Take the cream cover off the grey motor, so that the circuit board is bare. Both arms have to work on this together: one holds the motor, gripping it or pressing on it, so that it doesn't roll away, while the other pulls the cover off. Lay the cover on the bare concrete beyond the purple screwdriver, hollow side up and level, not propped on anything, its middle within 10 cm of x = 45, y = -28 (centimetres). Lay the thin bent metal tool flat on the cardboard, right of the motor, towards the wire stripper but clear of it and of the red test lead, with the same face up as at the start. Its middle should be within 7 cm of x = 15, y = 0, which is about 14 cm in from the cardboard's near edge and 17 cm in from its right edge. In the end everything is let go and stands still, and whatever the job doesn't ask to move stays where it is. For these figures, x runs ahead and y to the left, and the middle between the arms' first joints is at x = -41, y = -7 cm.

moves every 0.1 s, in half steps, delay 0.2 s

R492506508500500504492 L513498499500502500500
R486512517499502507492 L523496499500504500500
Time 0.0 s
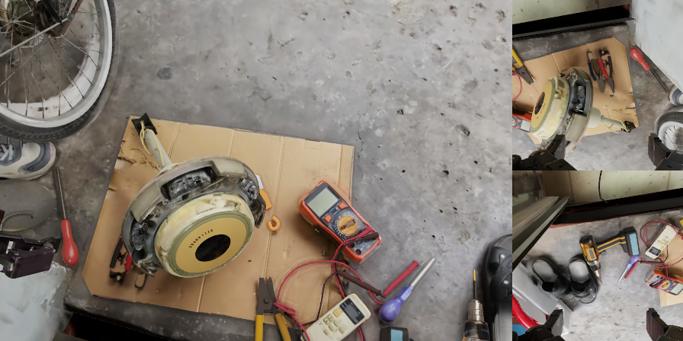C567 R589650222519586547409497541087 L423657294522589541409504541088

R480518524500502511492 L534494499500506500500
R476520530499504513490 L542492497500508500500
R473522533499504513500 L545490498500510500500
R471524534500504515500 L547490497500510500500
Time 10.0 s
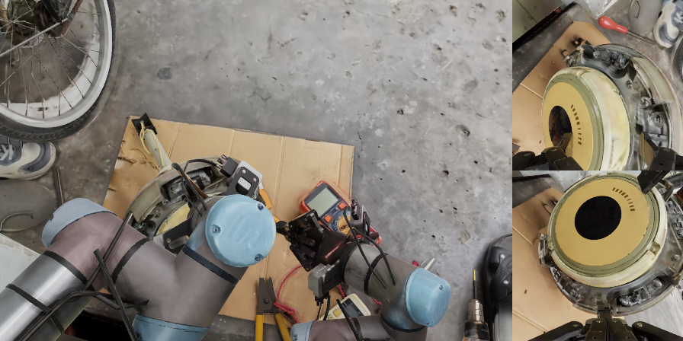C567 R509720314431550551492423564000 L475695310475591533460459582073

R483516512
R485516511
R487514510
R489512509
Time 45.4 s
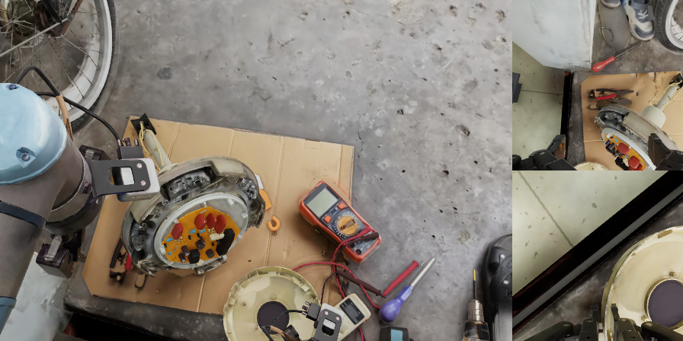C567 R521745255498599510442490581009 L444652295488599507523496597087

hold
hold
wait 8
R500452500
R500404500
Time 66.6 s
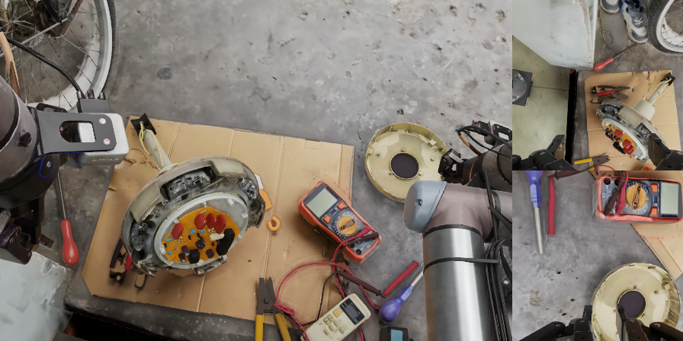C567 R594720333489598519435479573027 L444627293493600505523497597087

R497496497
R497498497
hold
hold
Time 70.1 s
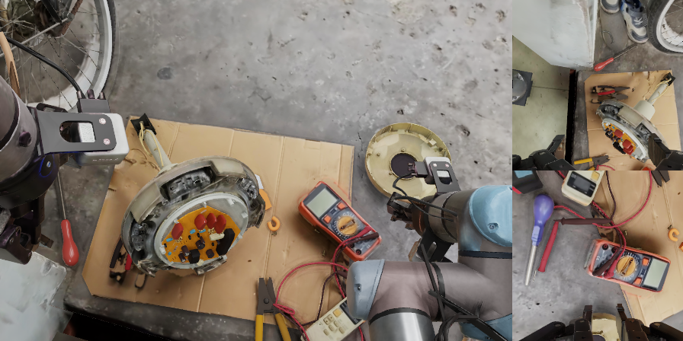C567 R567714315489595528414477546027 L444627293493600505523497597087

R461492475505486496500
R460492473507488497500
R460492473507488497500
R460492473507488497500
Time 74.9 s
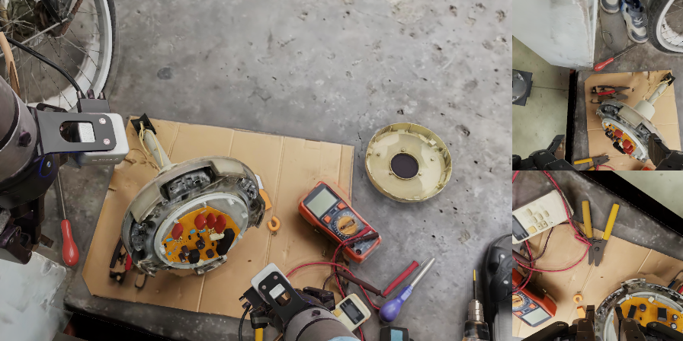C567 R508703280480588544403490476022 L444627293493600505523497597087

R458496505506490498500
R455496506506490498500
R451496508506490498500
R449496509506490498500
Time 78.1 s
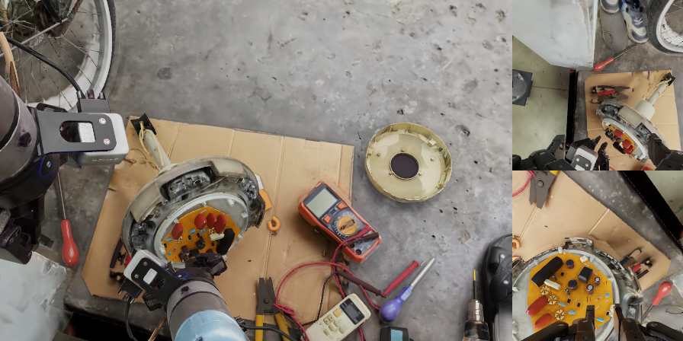C567 R465699291472582549413500451022 L444627293493600505523497597087

R451494519505498502500
R451494519505498502500
R451496519505498502500
R451496519505500502500
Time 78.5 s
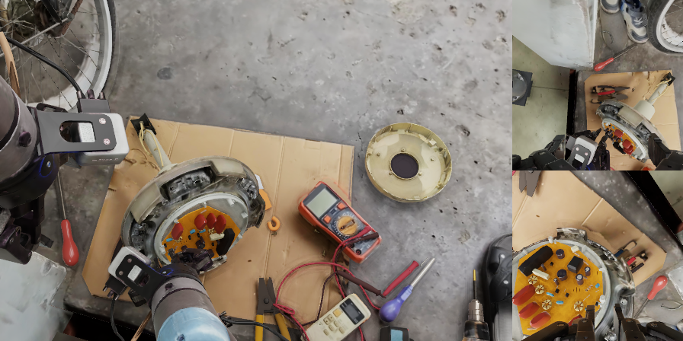C567 R459699293471581551413500450022 L444627293493600505523497597087

R451496519506500504500
R453496518506500504500
R454496520506500504500
R452496520506500504500
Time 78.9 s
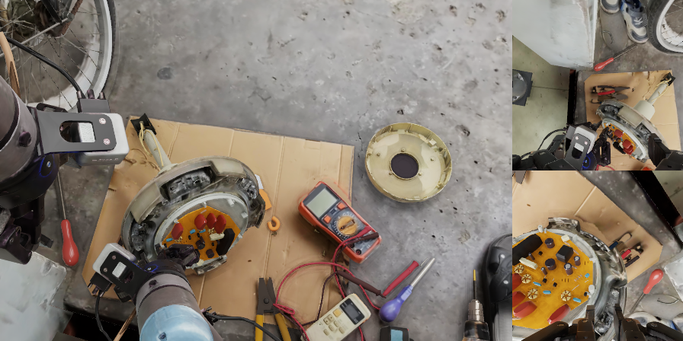C567 R454698295470580552414500450022 L444627293493600505523497597087

R453496522
R453496522
R453496522505500502500
R453496522505500502500
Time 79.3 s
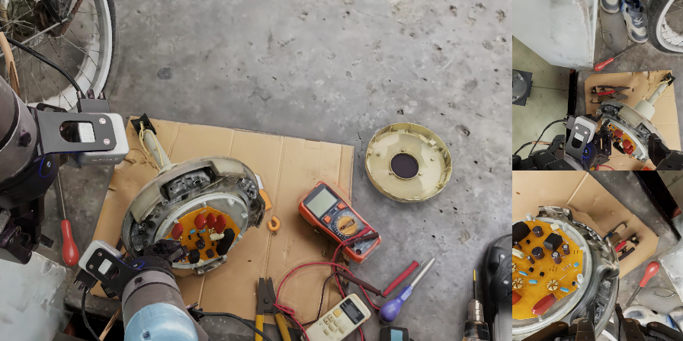C567 R448698297468578554414500450022 L444627293493600505523497597087

R453498522506500504500
R455498521506500504500
R456500523506500504500
R455500526506502504500
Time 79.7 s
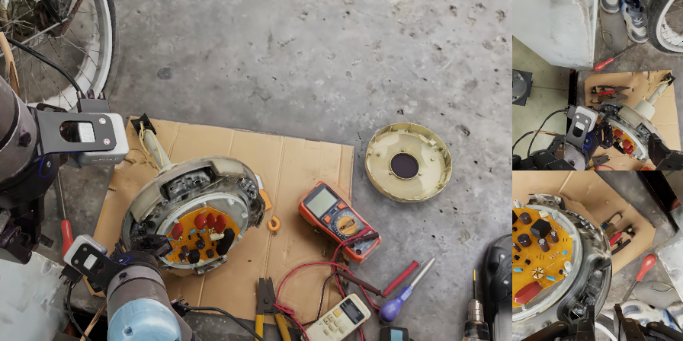C567 R443697299468577555414500449022 L444627293493600505523497597087

R455502526506502504500
R455502528506502504500
R455502528506502504500
R456502530505502502500
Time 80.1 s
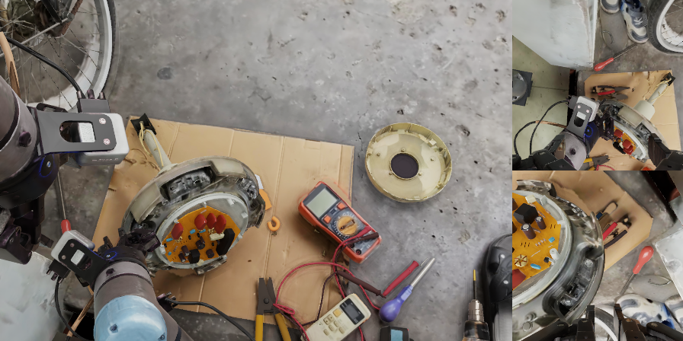C567 R437697302467575557414500450022 L444627293493600505523497597087

R456504530505502502500
R458504529505502502500
R458504529506502504500
R459506531506502504500
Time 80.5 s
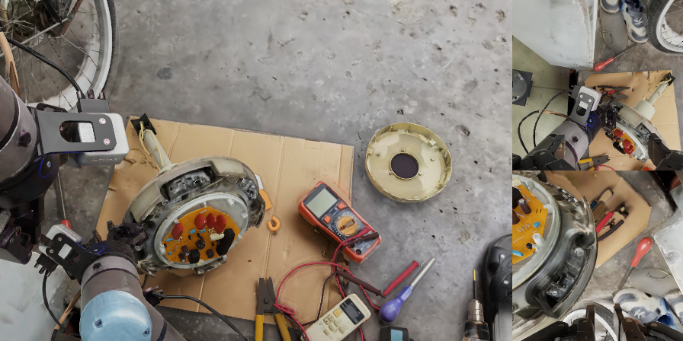C567 R432697305466573559413500450022 L444627293493600505523497597087

R459506532506502504500
R459506532506502504500
R459506532506502504500
R459506532506504504500
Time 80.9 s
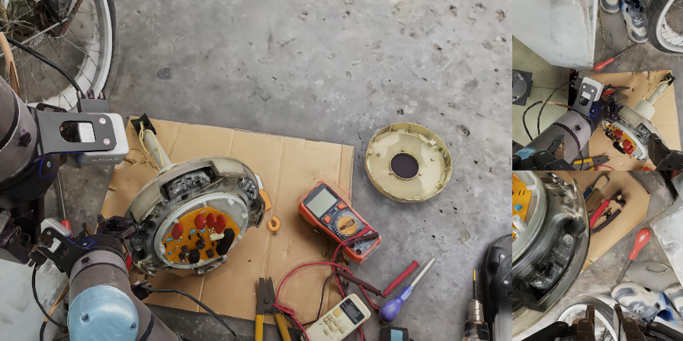C567 R427698308465571561413500451022 L444627293493600505523497597087

R459506532506504504500
R463506531505504502500
R466508532505504502500
R467510534505504502500
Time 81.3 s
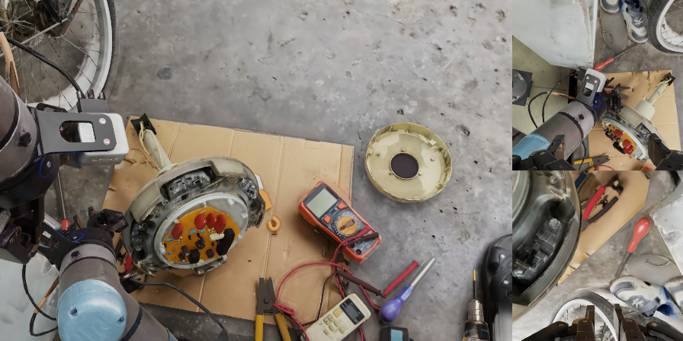C567 R423698312465569563412500452022 L444627293493600505523497597087

R468512537505504502500
R469514539506504504500
R469514539506504504500
R469514539506504504500
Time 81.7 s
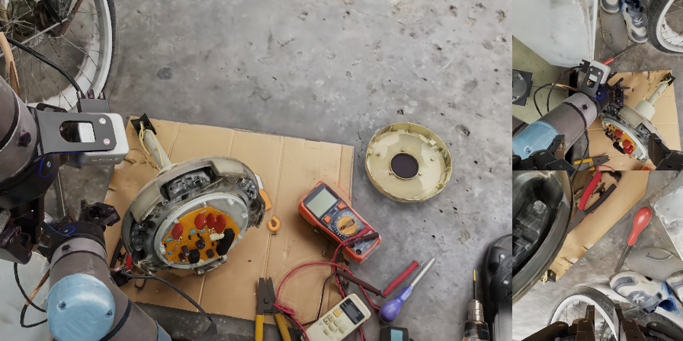C567 R419699316465567565412500453022 L444627293493600505523497597088

R472514536505504502500
R473516538505504502500
R475516539505506502500
R476518541505506502500
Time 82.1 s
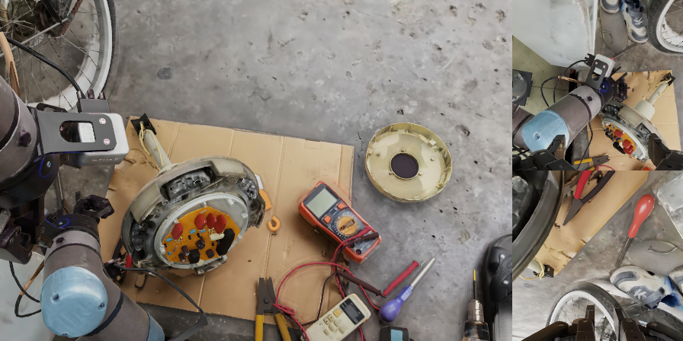C567 R415701320465565567411500454022 L444627293493600505523497597088

R477518542505506502500
R475520543505506502500
R475520543506506504500
R479518537505506502500
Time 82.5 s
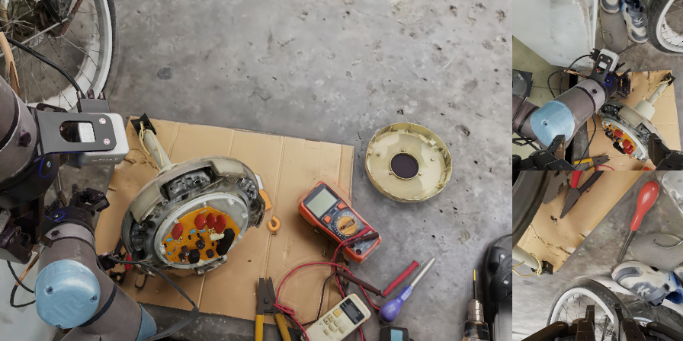C567 R412702324466564569410500456022 L444627293493600505523497597088

R482520538505506502500
R483522538505506502500
R482524538505506502500
R482526540506506504500
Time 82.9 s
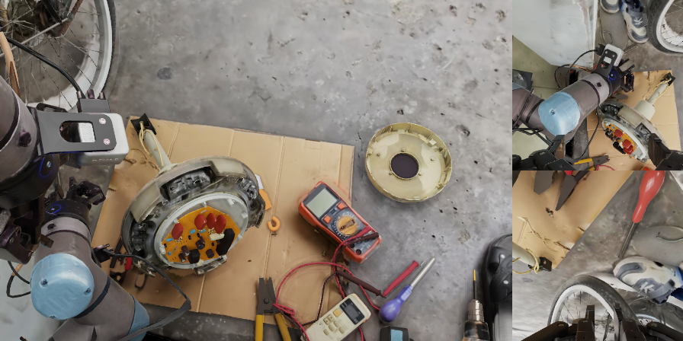C567 R410704329467562571409500458022 L444627293493600505523497597088

R482526540506506504500
R483526542506508504500
R485524537505506502500
R487526536505506502500
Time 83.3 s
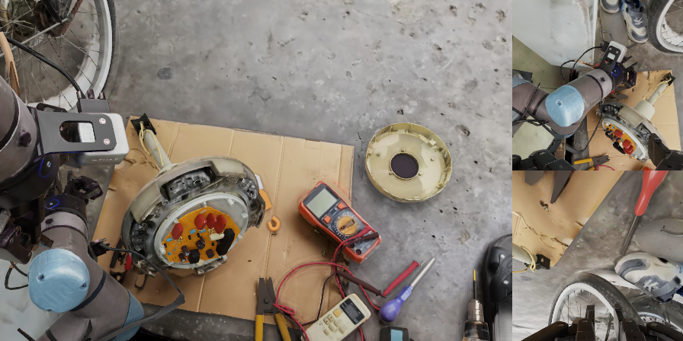C567 R407707333468560574408500460022 L444627293493600505523497597088

R487528536505506502500
R488530538507506501500
R488532538507508501500
R488534538508508503500
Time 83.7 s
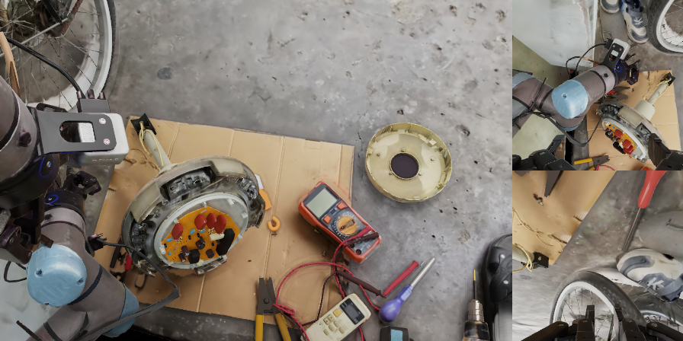C567 R405710337469558576407500462022 L444627293493600505523497597088

R486534539508508503500
R488530533505506502500
R487532531505504502500
R487534530505504502500
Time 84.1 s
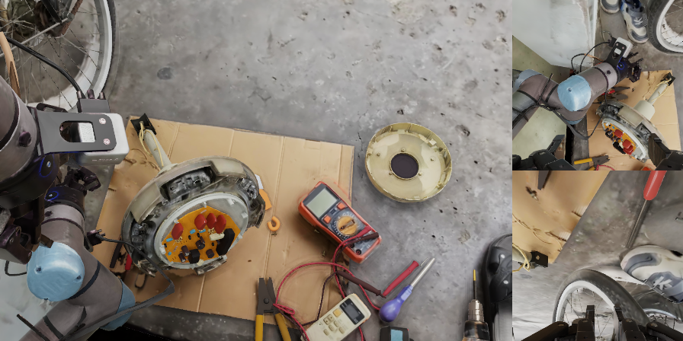C567 R404713341471555578406500465022 L444627293493600505523497597088

R486538528505502502500
R487540530508502503500
R488540527508502503500
R489538526508502503500
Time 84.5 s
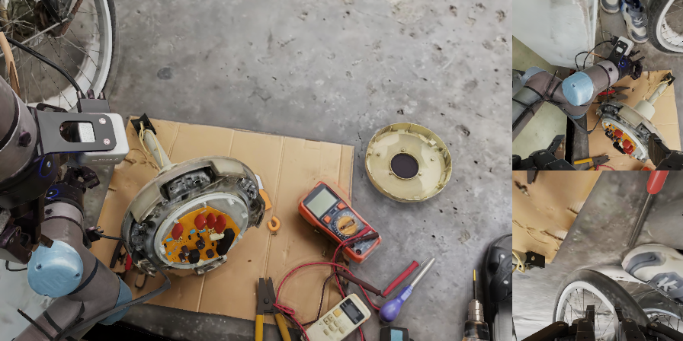C567 R402717345472553580406500466022 L444627293493600505523497597088

R489536526505502502500
R490534524505502502500
R492532521
R493530518505502502500
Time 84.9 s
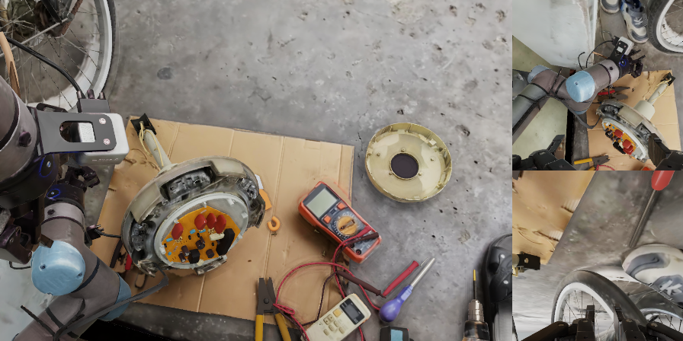C567 R400721347471551581406500467022 L444627293493600505523497597088

R494528516
R495526515
R497524512
R496522510503500501500
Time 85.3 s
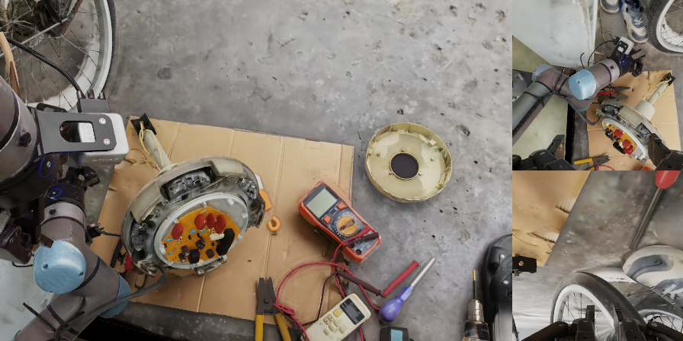C567 R399724349471549582405500467022 L444627293493600505523497597088

R496520510
R498518510
R498516510503500501500
R499516509
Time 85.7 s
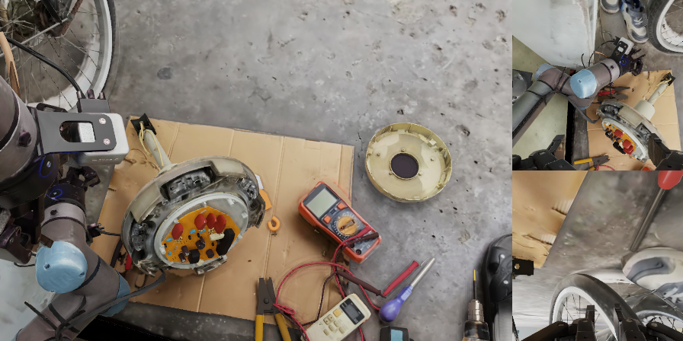C567 R398727350471548583406500467022 L444627293493600505523497597088

R499514509
R499514509
R499514507503502501500
R499512507
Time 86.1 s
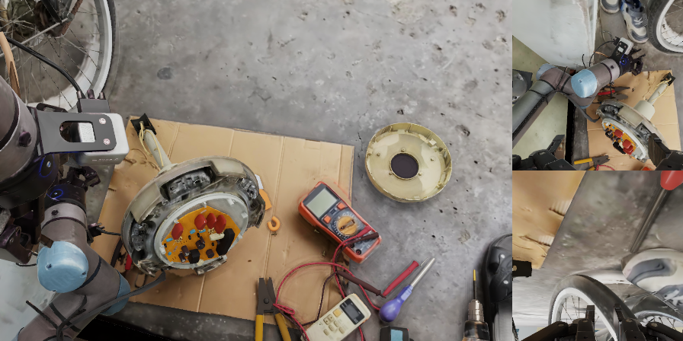C567 R397728351471547583406500467022 L444627293493600505523497597088

R501512506
R499512507
R498512505
R498512505
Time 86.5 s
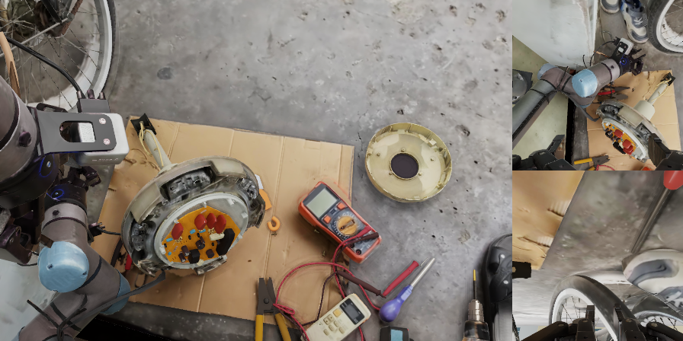C567 R397729352471547584405500468022 L444627293493600505523497597088

R498510505502500499500
R498510505
R498510505
R498510505
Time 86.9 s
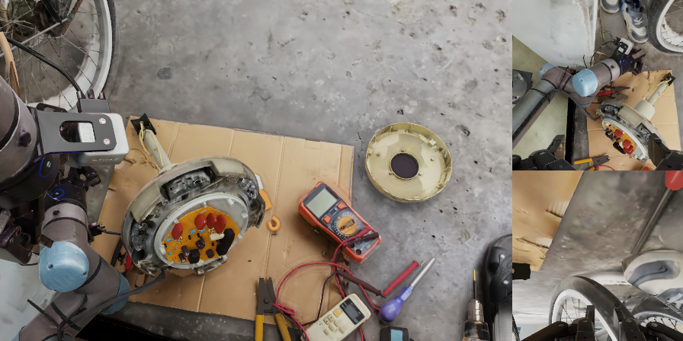C567 R397730352471546584405500468022 L444627293493600505523497597088

R499510503
R499508503
R501506502
R501506502
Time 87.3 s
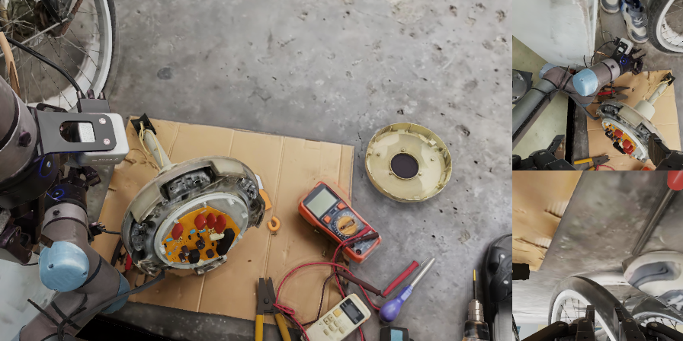C567 R397731353471546584405500468022 L444627293493600505523497597088

R501504502
R501504502
hold
hold
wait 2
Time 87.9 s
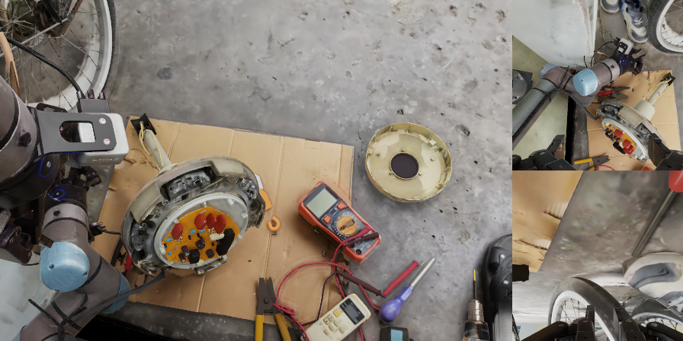C567 R397731353471546584405500468022 L444627293493600505523497597088

hold
R500500500515480463500
R500500500527460425500
R500500500540440390500
R500500500547428365500
R499500498550422353500
R499500498552418347500
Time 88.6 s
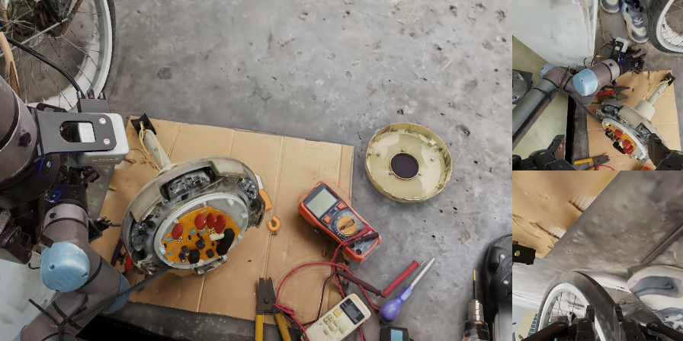C567 R397732353471545585414527456022 L444627293493600505523497597088

R499500498553416343500
R497500499554414340500
R497500499556414335500
R497500499557412332500
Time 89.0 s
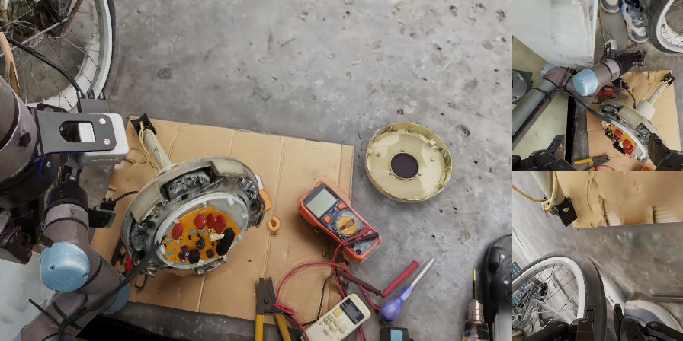C567 R397732353471545585462576447022 L444627293493600505523497597088

R497500499558410330500
R497502499558408325500
R497500499561406322500
R497500499562404319500
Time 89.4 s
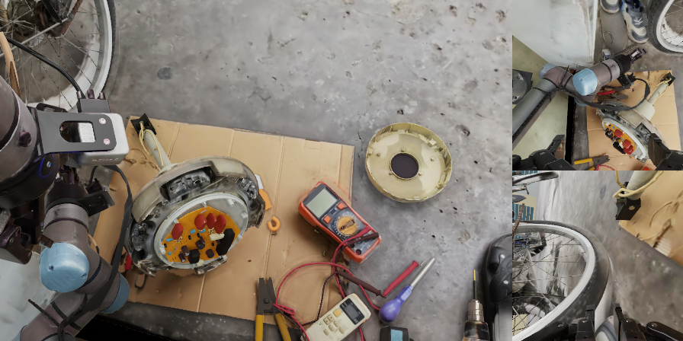C567 R397732353471545585521589460022 L444627293493600505523497597088

R497500499563402317500
R497500497564400312500
R489508494552412347500
R480514489540424381500
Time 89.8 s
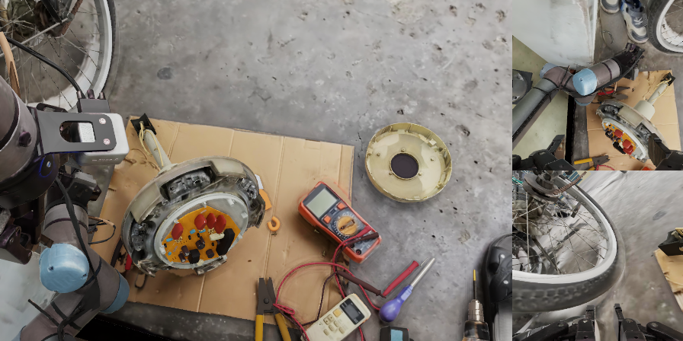C567 R397732353471545585582558497022 L444627293493600505523497597088

R471522484527436415500
R466528482514450446500
R470526485505466470500
R470528485500474485500
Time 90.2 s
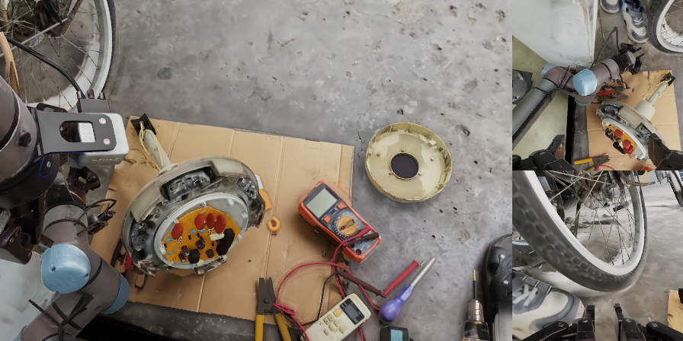C567 R395733352468546583595509531022 L444627293493600505523497597088

R467530484496478491500
R467530484495478493500
R464532483494478496500
R470528485494480496500
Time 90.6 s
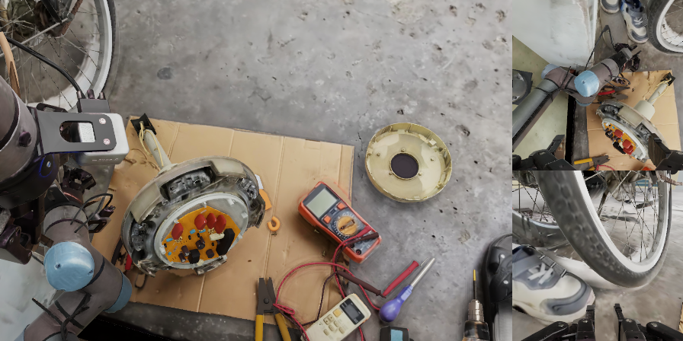C567 R391736350462548579590500543022 L444627293493600505523497597088

R468528485494480496500
R468528485494480496500
R465528484494480496500
R464530483494478496500
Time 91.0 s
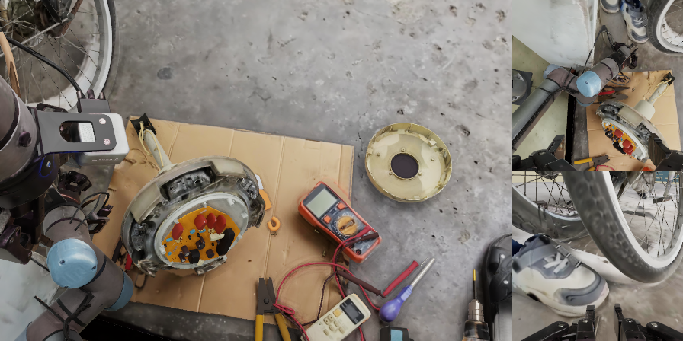C567 R387739348456551574586500551022 L444627293493600505523497597088

R468526485494482496500
R469528483494480496500
R469528483494480496500
R466528482494478496500
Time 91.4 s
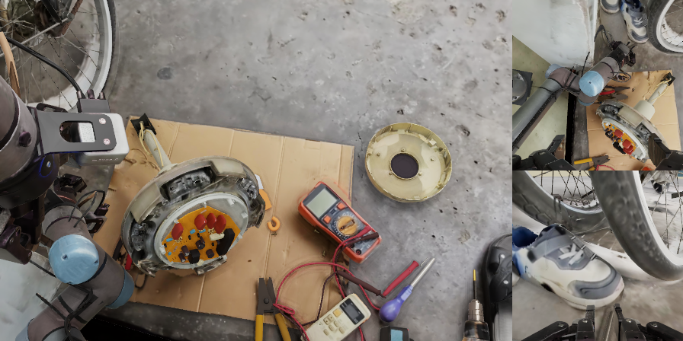C567 R383743346451553569581499558022 L444627293493600505523497597088

R465528480494478496500
R469524483494480496500
R472520479494480496500
R474516481496480495500
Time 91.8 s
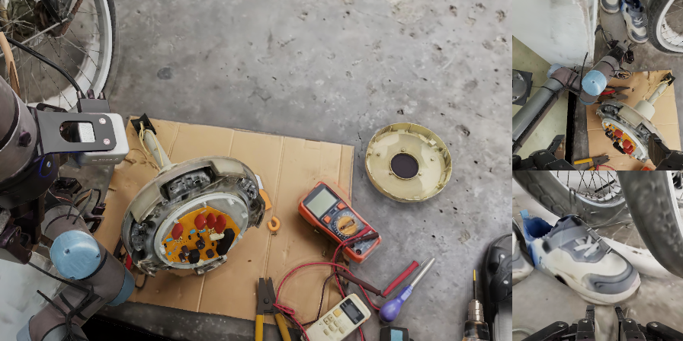C567 R379746344446556563576500565022 L444627293493600505523497597088

R476514480496480495500
R478512479496482495500
R481512480496482495500
R481510482496484495500
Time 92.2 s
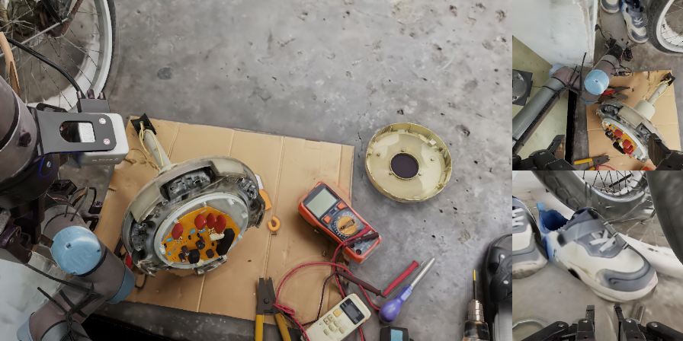C567 R376748342442558558570500571022 L444627293493600505523497597088

R484508483497486497500
R487506484497488497500
R487506486497488497500
R490504487497490497500
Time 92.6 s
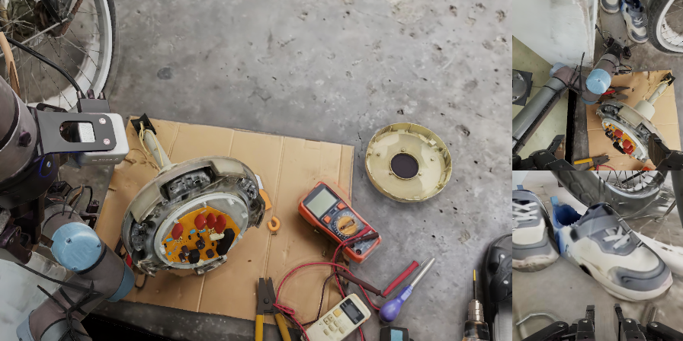C567 R373749340439560553565500576022 L444627293493600505523497597088

R490504487497490497500
R493504488499490498500
R493504488499492498500
R493502490499492498500
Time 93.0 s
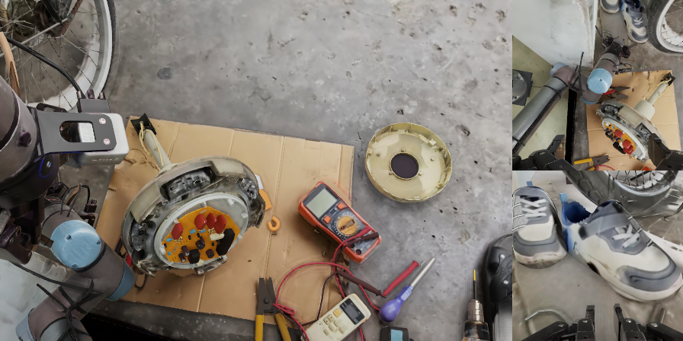C567 R372750338438561549562500578022 L444627293493600505523497597088

R493502490499492498500
R494502492497494499500
R494500492497494499500
R495500493497494499500
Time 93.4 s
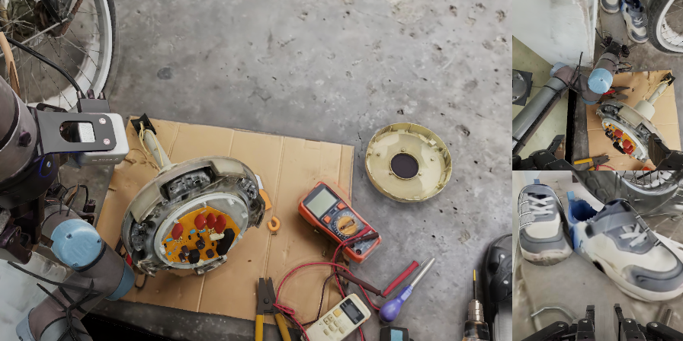C567 R371750337437561547559500581022 L444627293493600505523497597088

R495502493499494498500
R495502493499494498500
R495502493499494498500
R495502493499494498500
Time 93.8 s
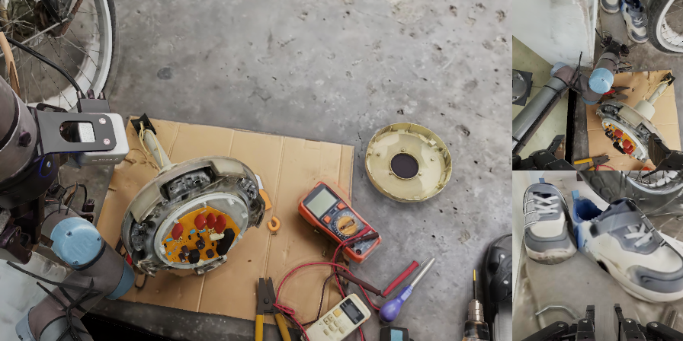C567 R370750336436562545557500582022 L444627293493600505523497597088

R495502493
R495502493499494498500
R497502493
R498502494
